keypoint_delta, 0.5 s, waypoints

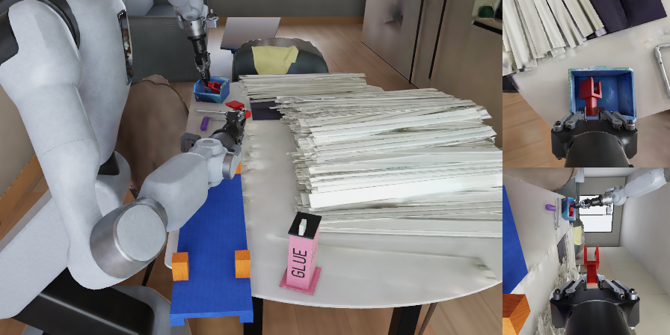R -15 454 1126, 25 -2 97, 0 -100 -2, 20. L -167 551 1685, 18 98 -4, -21 0 -98, 22. Camera 604, 0 48 88, 100 -1 0

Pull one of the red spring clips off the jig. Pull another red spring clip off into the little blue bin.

R501502499500486499501515500 L500500500498500489502500511
